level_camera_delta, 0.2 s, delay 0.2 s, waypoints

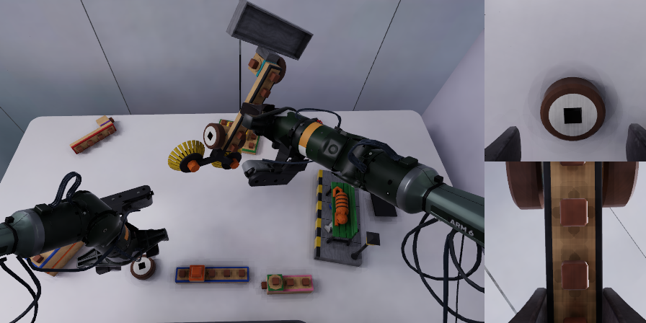R 22 421 390, -63 30 72, -72 -57 -40, 31. L -222 638 184, 0 100 2, 94 -1 34, 66. Camera 704, 0 83 55, 100 0 0

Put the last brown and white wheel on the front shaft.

R500500500501500500469 L502504496498501500501
